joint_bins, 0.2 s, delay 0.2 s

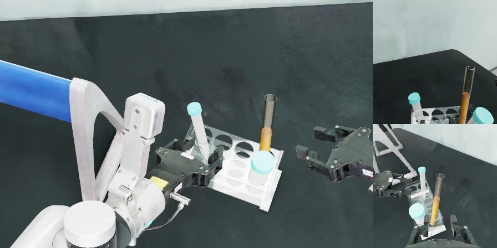R joints 4 55 -16 -110 47 31 23, 451 -163 164, 56 67 -49, 72 -68 -11, 37. L joints -8 21 34 -105 -37 32 8, 469 -4 116, 71 -55 -43, -52 -83 21, 42. Camera 104 26 849, 49 -1 -87, -2 -100 0

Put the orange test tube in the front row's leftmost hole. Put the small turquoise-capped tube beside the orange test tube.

137 115 122 133 128 134 118 140 122 122 126 138 126 128 130 143
